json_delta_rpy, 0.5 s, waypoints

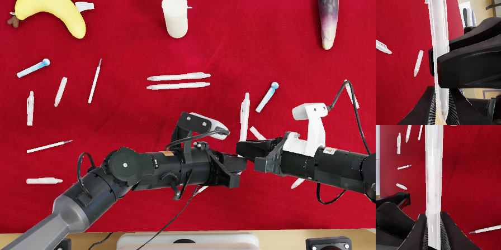R 247 -108 211, 20 79 -58, 12 -61 -78, 10. L 220 -95 203, 3 -85 -52, -24 -51 82, 10. Camera 257 -10 853, 5 0 -100, -2 -100 -1

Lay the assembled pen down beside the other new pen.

{"right": {"position": {"x": -2.1, "y": -8.0, "z": 6.0}, "rotation": {"roll": 0.3, "pitch": -0.1, "yaw": 0.2}, "grip": 0.22}, "left": {"position": {"x": -0.2, "y": -0.2, "z": 0.5}, "rotation": {"roll": 0.1, "pitch": 0.1, "yaw": -0.1}, "grip": 0.00}}
